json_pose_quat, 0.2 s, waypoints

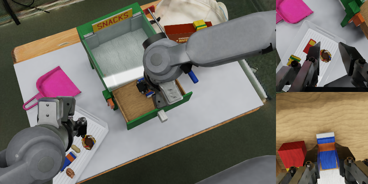R 436 -117 119, 21 2 -98, -9 100 0, 25. L 389 114 221, 45 -21 -87, -41 -91 0, 30. Camera 107 48 979, 36 -14 -92, -37 -93 0
{"right": {"position": [0.436, -0.117, 0.119], "rotation": [0.104, -0.045, 0.994, 0.004], "gripper": 0.025}, "left": {"position": [0.389, 0.114, 0.221], "rotation": [0.057, 0.944, -0.204, 0.252], "gripper": 0.030}}

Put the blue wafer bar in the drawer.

{"right": {"position": [0.438, -0.117, 0.117], "rotation": [0.103, -0.046, 0.994, 0.004], "gripper": 0.015}, "left": {"gripper": 0.031}}
